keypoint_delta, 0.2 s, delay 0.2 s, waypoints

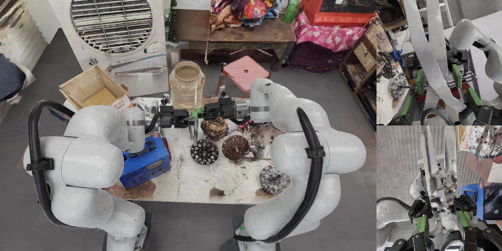R 58 817 607, -99 3 -11, 1 99 17, 51. L 58 823 581, 100 -1 3, -1 -98 -18, 85. Camera 1170, 2 83 55, 100 -2 0

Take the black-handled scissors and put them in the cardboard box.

R500501500501539506500460493 L500498500502546508500462493
